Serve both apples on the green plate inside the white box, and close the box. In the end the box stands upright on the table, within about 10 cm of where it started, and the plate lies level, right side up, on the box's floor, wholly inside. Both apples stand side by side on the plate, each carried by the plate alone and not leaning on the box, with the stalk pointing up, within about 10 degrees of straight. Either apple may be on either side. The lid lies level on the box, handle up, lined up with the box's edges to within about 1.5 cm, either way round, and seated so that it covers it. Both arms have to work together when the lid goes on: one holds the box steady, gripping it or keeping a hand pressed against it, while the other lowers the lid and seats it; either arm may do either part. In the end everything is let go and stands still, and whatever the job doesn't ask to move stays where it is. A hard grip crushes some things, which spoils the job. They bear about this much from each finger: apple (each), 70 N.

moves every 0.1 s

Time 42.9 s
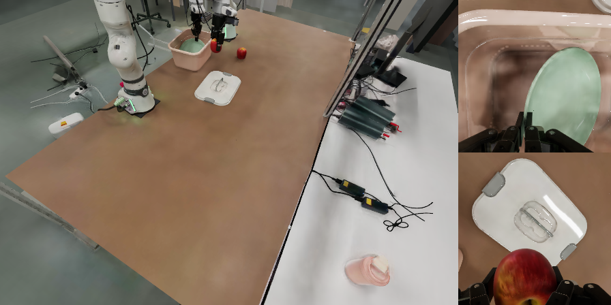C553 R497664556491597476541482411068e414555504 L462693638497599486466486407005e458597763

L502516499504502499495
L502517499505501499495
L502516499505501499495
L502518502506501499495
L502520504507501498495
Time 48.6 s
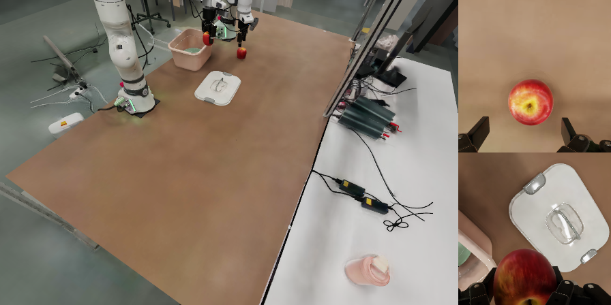C553 R483663577496597478554483417068e412555508 L544697640503600502463503407088e478563713

R458507588508489501490 L504513493497498504500
R459508590508490502490 L501506493497498503500
R461510590508490502490 L500502493498498502500
R463510591508490502490 L501499494498498501500
R468514585507490501490 L501499494
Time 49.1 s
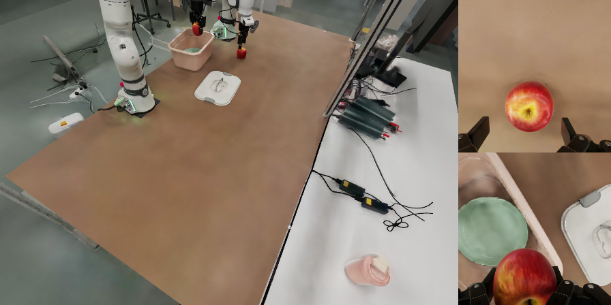C553 R466664607500599485566489426068e415558515 L544700640501600501463502407088e483561709

R472517579506491501490 L502498494498498501500
R480525565506492502490 L502498495
R486531553506493502490 L502497496
R494532537505495502490 L502497496
R500529525504496502490 L501498497e492505498
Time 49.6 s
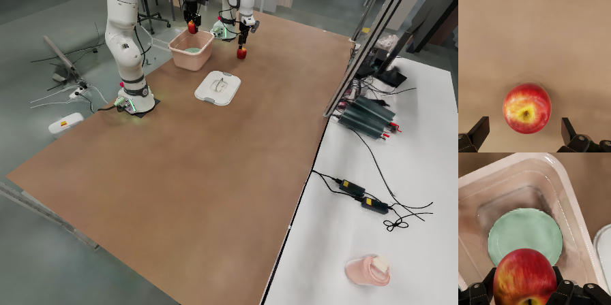C553 R457672625502599489575492434068e421564524 L545700638500600500465500406088e483561709

R502519517504498502490 L500498498e492505498
R503511514503499501490
R503504512503500501490 L499499502
R503502511 L499499502
R502502511 L499500502
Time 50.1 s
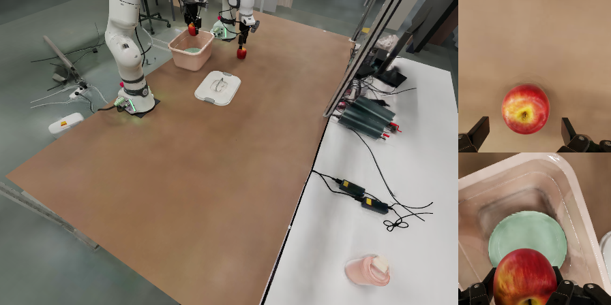C553 R458675626501600490575493435068e423565525 L545700638501600500465500407088e481562708

R502503510
R501503508
R501503506
R501503503
R501501501
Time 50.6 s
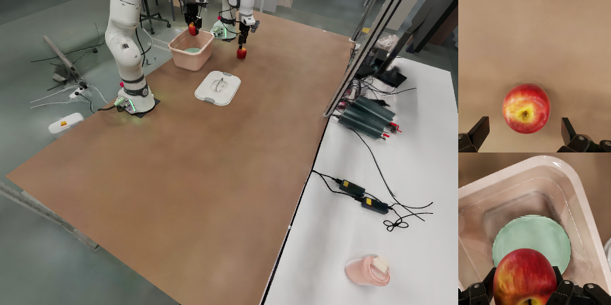C553 R458675629500600492576495435068e424566526 L545700638500600500465500407088e481562708

hold
hold
hold
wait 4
R499506494499500499490 L499507501
R498513491498500499490 L499514502
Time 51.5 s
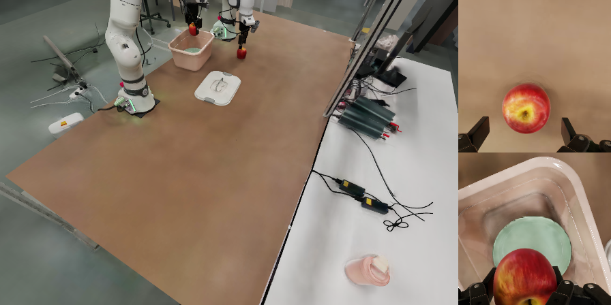C553 R458676629500600492576495435068e425566526 L544700638500600500464500407088e481562708

R494527482496500499490 L500521502
R491540475494500499490 L502526502
R489552470493501499490 L502528502
R489558467492501499490 L501529501
R489561466492501499490 L500528500
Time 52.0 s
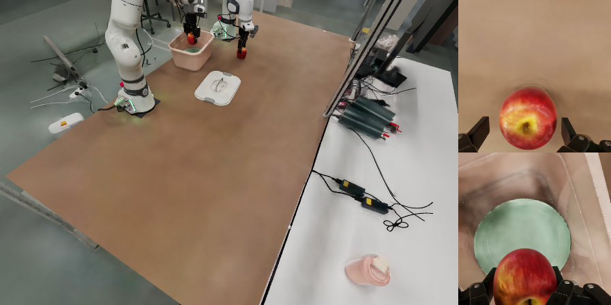C553 R455690620501599484576489435068e426568527 L545709640501600502464502407088e487561700

R488560466492500499490 L499526498
R488554470493500499490 L499520496e520500479
R489547473494500499490 L499515494e512502483
R492535479495500499490 L500508494
R494526484496501499490 L502503495
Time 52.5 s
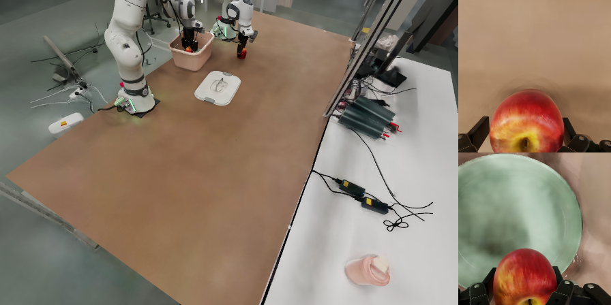C553 R451708610501597476576484437068e430572531 L544716640499600501465501406088e493561693

R497515490 L503500495
R499508495 L503499496
R500504497 L503499496498500498460
R500503498 L503499496498500498460
R500503498 L502499497499500499460
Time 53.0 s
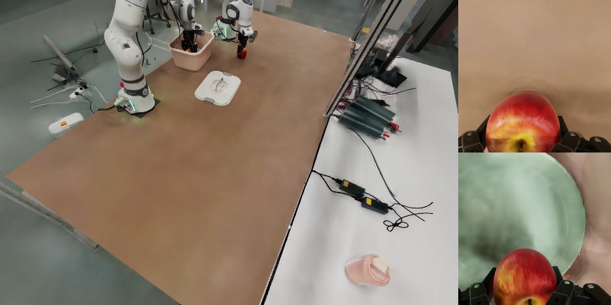C553 R450710608501597475575483436068e430573532 L544716639500600500465500406076e493561692

R500503498 L501500499500500500460
R500502498 L501499499500500500460
R499501498 L501499499500500500460
R499500498
R500500498
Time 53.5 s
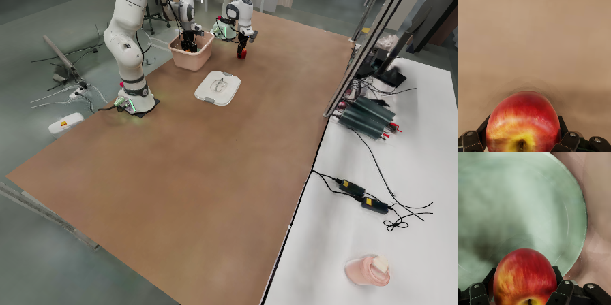C553 R450711608501597474575482436068e430573532 L544716639500600500465500406075e493561692

R500499498
R501499498
R500502499
R500505499
R500507499
R500510500
R500509501
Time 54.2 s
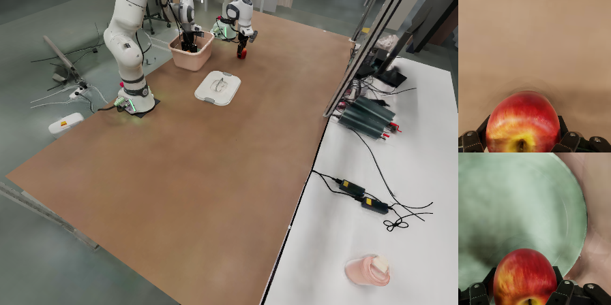C553 R451712607502597474575482436068e430573532 L544716639500600500465500406075e493561692

R499507502
R499506502500500500520
R499505503500500500520
R499504502500500500520 L500500502
R499504502500500501513 L500500503
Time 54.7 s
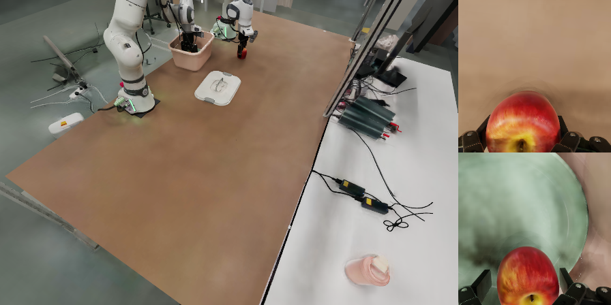C553 R450713607503597475575481436084e430573533 L545716638500600500465500406075e493561692

R499504502 L500500503
R500504502 L499500503
R500503502 L498501503
R501502502 L498501503
R501501502 L497501503
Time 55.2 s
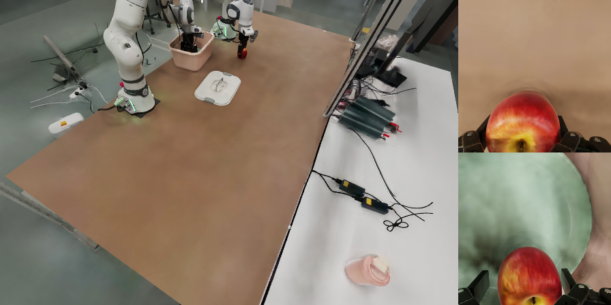C553 R450714607502597474575482436088e430574533 L545716639500600500465500406075e493561692

R501500502 L497501503
L498501502
L498500501
hold
hold
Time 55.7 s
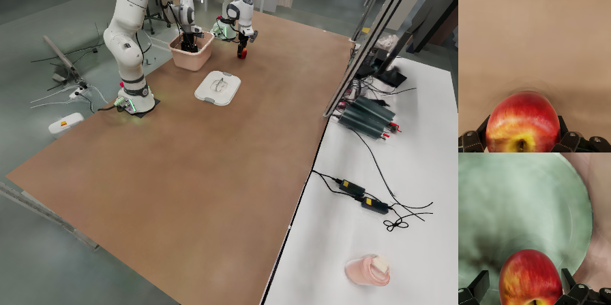C553 R450714608502597475575482436088e431574533 L545716639500600500464500407075e493561692

hold
hold
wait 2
R500492501
R500484503
R499468507
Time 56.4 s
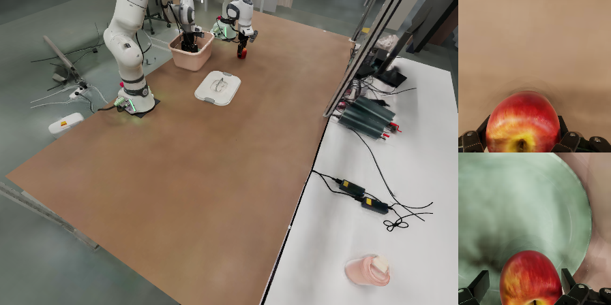C553 R451713609502597475575482436088e430574533 L545716639500600500465500406075e493561693

R498453510
R496432513
R494417515
R498407506502496501500
R501404496503494502500
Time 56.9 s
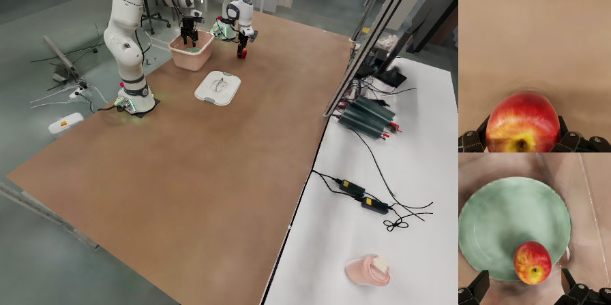C553 R452690616503597476575482437088e424568528 L545716639500600500465500406075e493561693

R515418470505491503460
R528433449505490503460
R540459430505490503460 L500492500e493499509
R545479418505491503470 L500484500e490497517
R546493415506491502480 L496469500500504500490
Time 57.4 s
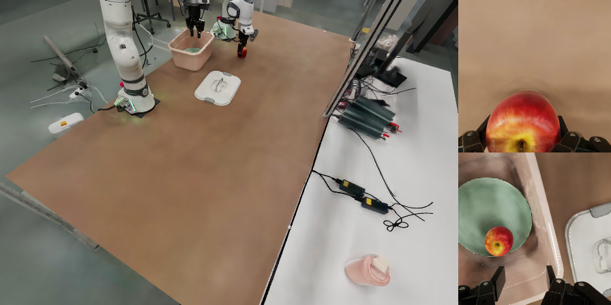C553 R464670602502598481582487444055e414558515 L545714639499600500465500406075e492561694

R546499417507492501490 L493457499500507499490
R545500419507492501500 L480442498499521498490
R544499422507491501500 L471431495499534497490
R544505425508491500500 L464421493498546495490
R544512429509491500500 L462413491497552494490
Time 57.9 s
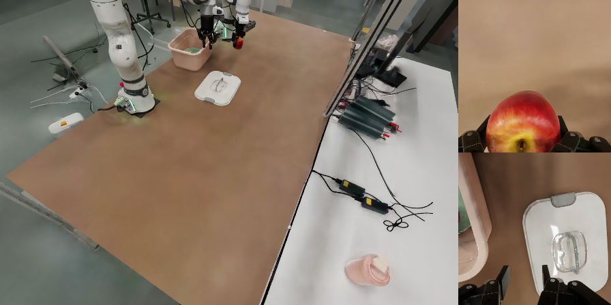C553 R486672570501599488587493452044e407554505 L534694639494600502437498423075e483560718

R540528435509491501500 L458413489496554494490
R537541442508490501500 L454415488496555495490
R530550454508491501500 L444430487496556496490
R525556465507492501500 L436443486496557497490
R520552476506493501500 L425462485497557498490
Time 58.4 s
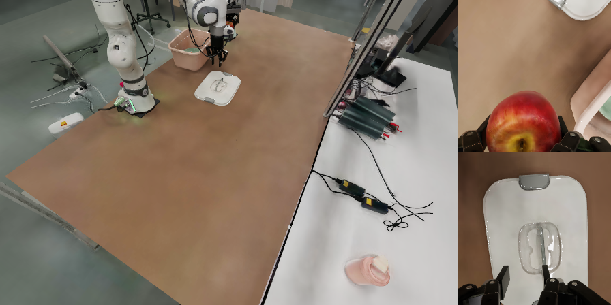C553 R500687549501600496592498460044e413555502 L513671636499600501402499480075e475567744

R518545482505494501500 L417475484498556499490
R515533487504495501500 L411484483499556500490e521491512
R512523490503496500500 L408490483500556500490e524485499
R509511495502497499500 L405494481500555500490
R507504499502498498500 L403496478500554501490
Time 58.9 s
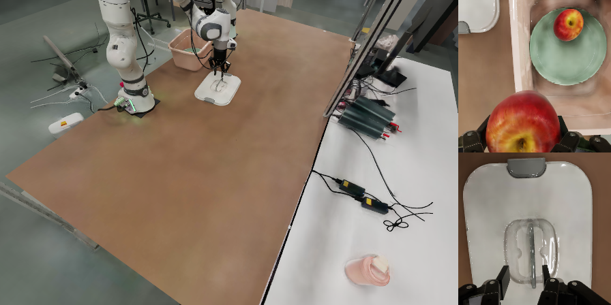C553 R503698544498600499593501463044e423558502 L485667635502600500408501539075e481566751

R506499501502498498500 L413503477500550502490
R505498501 L422508479500548503490
R504498500 L442514482501541503490
R504498500 L458517485501536504490
R503498499 L472514487501528503490
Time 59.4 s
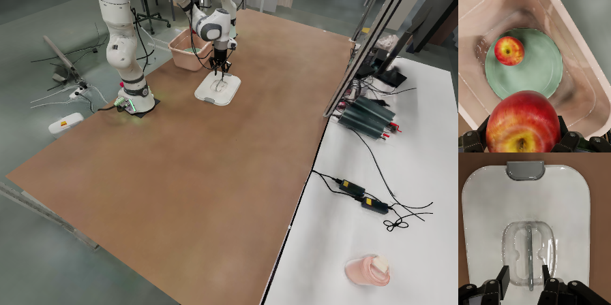C553 R505698544500600500594500465044e423558502 L461672632503600500444501583075e487560741

R502498499 L482511488500521503490
L487504489500514503490
L490499489499509502490e505496486
L492497490499506501490
R498499501 L492495490498505501490
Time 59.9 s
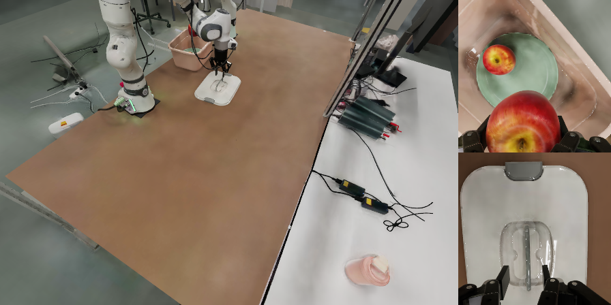C553 R505698544500600500594500465044e423558501 L459676631501600502455499589075e490557735

R498499501 L491494490498504501490
L491493491498503501490
L493494492498503501490
L496496494
L499499497
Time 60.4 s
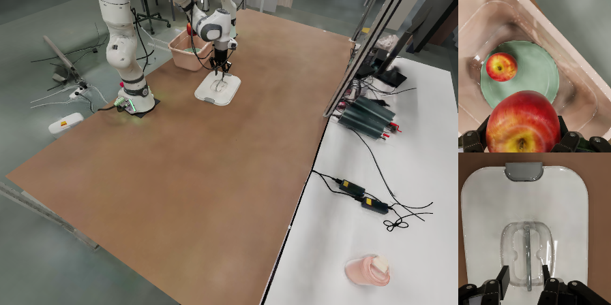C553 R505698544500600501594500465044e423558501 L457674629500600500458500591075e491557734

hold
hold
hold
hold
hold
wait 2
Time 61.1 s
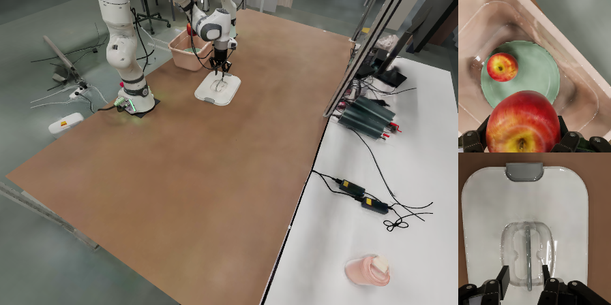C553 R505698544500600501594500465044e423558501 L457674629500600500458500591075e490557734

hold
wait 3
R501509500499500503500 L500507501
R501518500498500506500 L501513500
R501528501498500507500 L502528500
R503536502498500507500 L502540500
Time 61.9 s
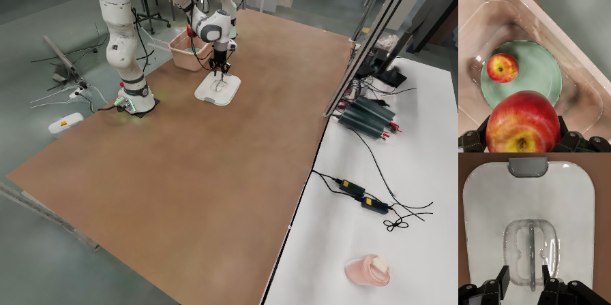C553 R503701544497600500594503465044e425559502 L457678628501600498459502591075e490557732

R505537502498500506500 L503551501
R507536501499500504500 L503558502
R509530501 L502556503
R511522501 L498541503503499502490
R511518501 L497537504502499503490
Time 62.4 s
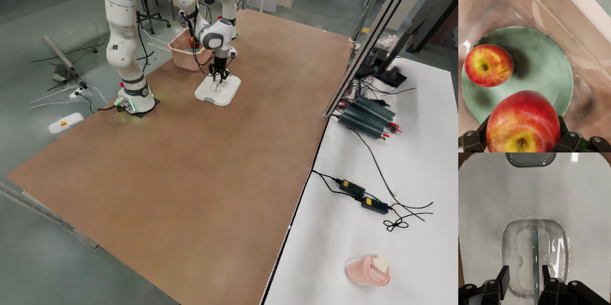C553 R502710544492600500593507465044e432562503 L459697629502600499458501591075e490557717

R511513502 L497533503e490507476
R510510501 L499536505
R510508501 L501531505
R510508501 L504526504
R509508501498499499460 L504517501
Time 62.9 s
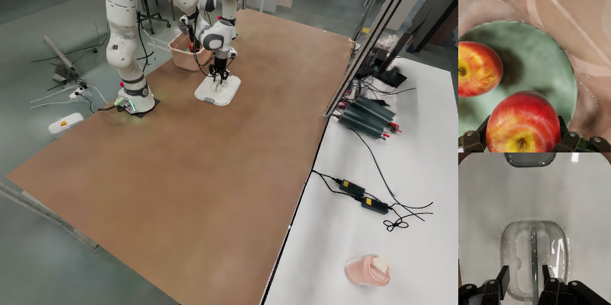C553 R502711544493600500593507465043e433563503 L459708630499600500457500590075e485559711

R509508501498499499460 L503510500
R508508501498500500460 L501504499
R506506501499501500469
R503504501500501500479
R501501500500501500489
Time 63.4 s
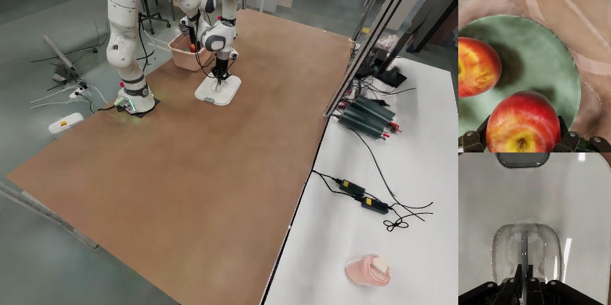C553 R505712544493600499594506466008e435564503 L459709630500600500458500591075e483560711

R499500500500501500492
R499500500500501500492
R499500500500500500492
hold
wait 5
L501504501
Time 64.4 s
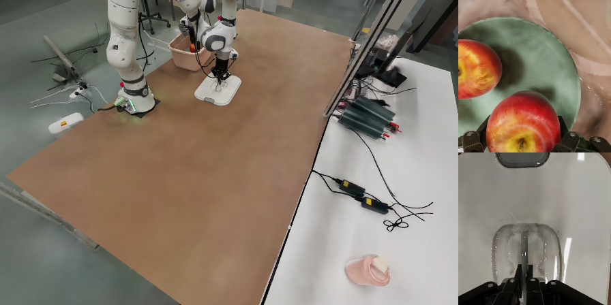C553 R505713544493600499594506465008e435564503 L459709630500600500458500591075e483561711

L501507501
L501510500
L501511499
L501508498
L501505497
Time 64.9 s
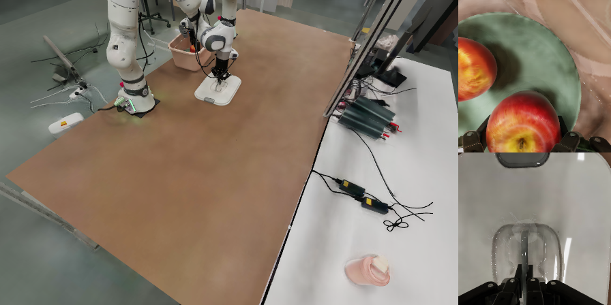C553 R505713544493600499594506465008e435564503 L459712631500600501458499591075e481562710

L501503498499500499514
L501502498499500499512
L502501498499500499512
L502501499499500499507
L502501500
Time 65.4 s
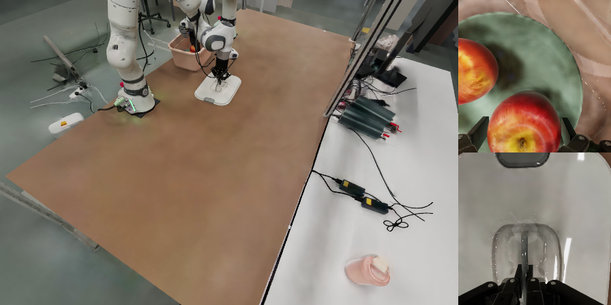C553 R505713544493600499594506465008e435564503 L459712630500600500458500591087e480562710

hold
hold
hold
hold
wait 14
L500492499
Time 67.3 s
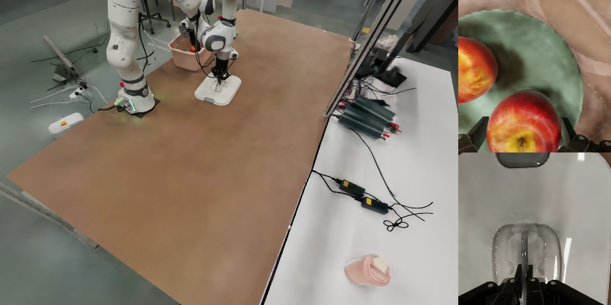C553 R505713544493600499594506465008e435564503 L459713630501600499458501591087e480562710

L500484499
R499494500 L500468500
R499489500 L498454504
R499477500 L495449507503502503500
R500477499 L493454513505504504500
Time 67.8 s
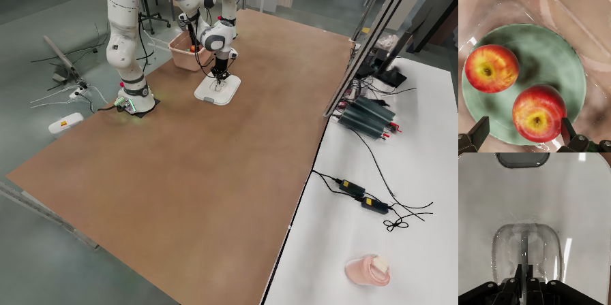C553 R504712545493600499594506466008e435564503 L460699626505600494459508591087e488558715

R502477497 L494472518506504504500e545484504
R504467496 L497473520507506502500e521492520
R504470495 L498474516505507500500
R504452496 L496456515501521494500
R504438497 L493440516498535491500
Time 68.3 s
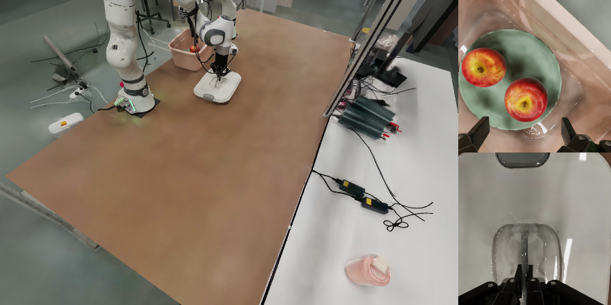C553 R504704544493600499594506466008e429561502 L459689632502600500470501595087e498554722

R503418499 L489434522495545488487
R504403499 L485433529493550486487
R501395505 L481447543493551486489
R497394510500501498492 L480461553493552485500
R483413531 L480477562494552485500
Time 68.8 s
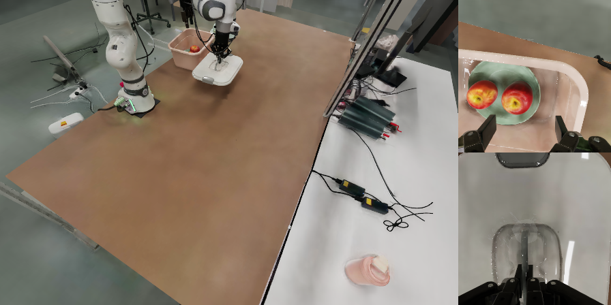C553 R503676545493600498594506466008e412554500 L451672643513599489525508596074e497558747

R470434550 L482488566494552485500e535523569
R458461567 L483494566495552485500e542521558
R453480577 L484497564495552485500
R451490580501503501492 L488510552490546482500
R453492580501504501492 L491523540485540481500
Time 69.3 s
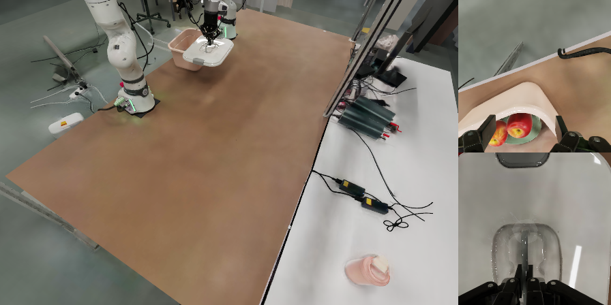C553 R486662569495600498595504468008e401552503 L440672671517594469582505558075e510565768

R455492581501505500492 L498545519477527479500
R458491583501505500492 L504561502472515479500
R459492586501504501492 L509562487471506481500
R461493587501504501492 L511558477471502483500
R466494581501504501492 L513544468474500485500
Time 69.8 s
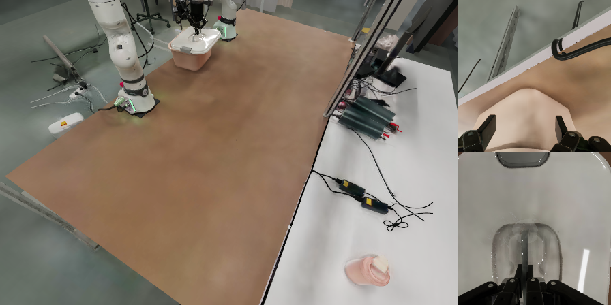C553 R467661595496600498595503468008e401553507 L441691676525577441591502541075e503575778

R470495576500504501492 L511531463477500487500e446556526
R478499565500504501492 L510519460479500489500e455554522
R484502556500504501492 L510513460481500490500
R493506541499504501492 L508509465485500491500
R501509529499504501492 L507507470487500492500
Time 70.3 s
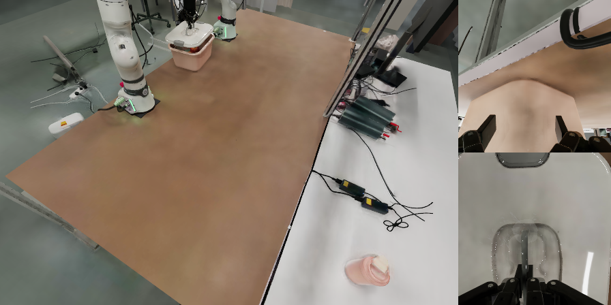C553 R454663617496600499595504468008e410556514 L446701664533556424591502541075e488592786

R506506519499504501492 L503504479491500494500
R509501514500504500492 L500503487494500495500
R510497512500504500492 L498502492497500496500
R510494511501503499492 L498503495499500497500
R510494510501503499492 L499503496
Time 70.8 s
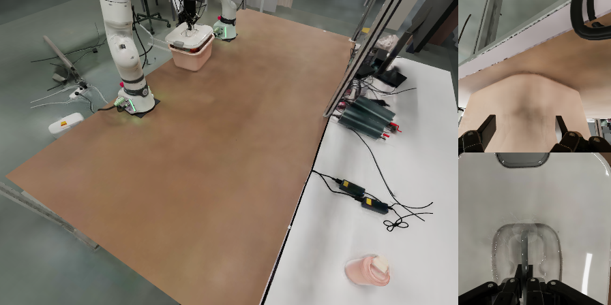C553 R454665618494600498594505467008e413558516 L447701660534551421591502541075e486598788

R509494510500503499492 L500503497
R508495508500503499492 L500503497
R506498506 L500503498
R502500502 L501501499
hold
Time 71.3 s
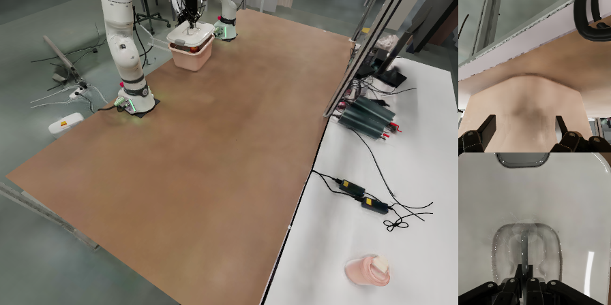C553 R456664621495600499593504464008e415559517 L446702659535550421591500541075e483598787

hold
R499499498 L501499501
R499499498
R500499498
R500499498
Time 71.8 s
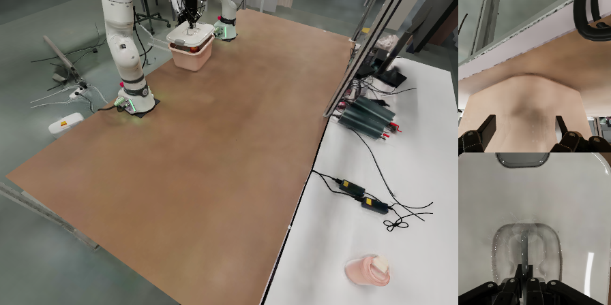C553 R456664621495600498593504464008e415559517 L447702659536550421591500541075e483599787

R501499498
R500499498
R500499498
R500499498
R500501498 L502500498
R499503498 L503501495
R499505498500500498492 L504502492
R498506498 L506503489
R497508499 L506505487
R497508500 L507506486
R498508500 L505508487
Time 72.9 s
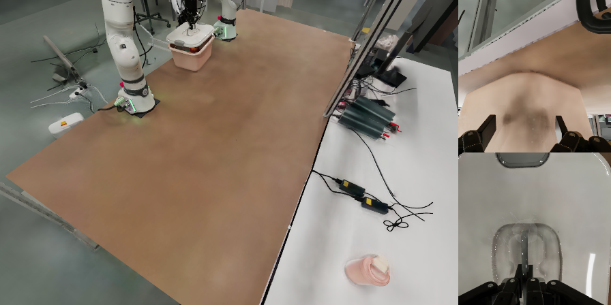C553 R455665620496600497593503464008e415559517 L448702657537549421591500542075e482600787

R499508501 L504510489
R500508501 L503511491
R500508502501500498492 L503511492
R500508503 L502511492
R500509503 L502511492
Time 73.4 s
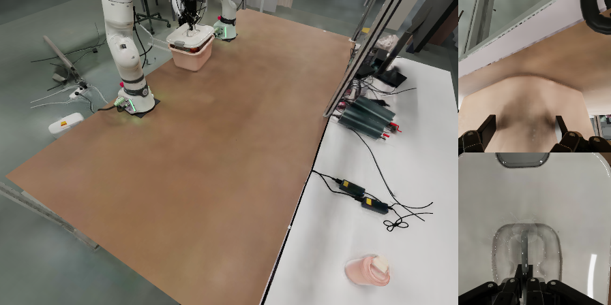C553 R455666620497600496594502465008e415559517 L449704655537549421591499541075e479602786

R499509504 L502511492
R500510504 L503512492
R500509504 L503510493
R500508504 L502508494
R500507505 L502506494
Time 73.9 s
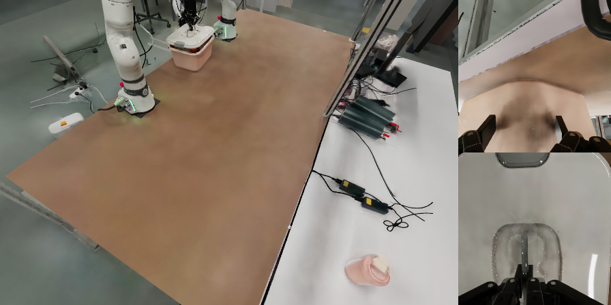C553 R455667620497600496594501465008e415559517 L449706654536549421591498540075e478603786

R500507505 L502505494
R500506504 L502505494
R500505502 L502505494
R500503501 L502505494
L502504495
